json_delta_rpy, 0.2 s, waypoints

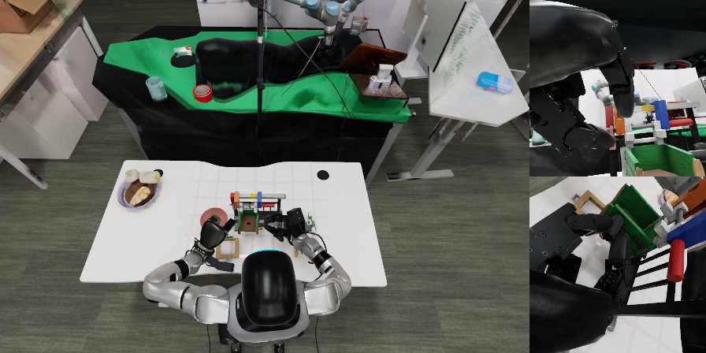R 319 -20 140, 9 100 2, 93 -7 -36, 11, tips -8 79 125, 2 99 124, -44 50 62. L 300 107 191, 64 -46 -61, -21 66 -72, 25, tips -15 -70 126, -14 -105 125, -52 -47 58. Camera -146 11 1138, 57 -3 -82, -7 -100 -1

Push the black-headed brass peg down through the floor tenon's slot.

{"right": {"position": {"x": -1.0, "y": 0.3, "z": -13.8}, "rotation": {"roll": -0.2, "pitch": 0.5, "yaw": 0.1}, "grip": 0.00, "index": {"index_x": -0.1, "index_y": 0.4, "index_z": 0.1}}, "left": {"rotation": {"roll": 0.0, "pitch": -0.1, "yaw": -0.1}, "grip": 0.31, "index": {"index_x": 0.1, "index_y": 0.2, "index_z": 0.0}}}
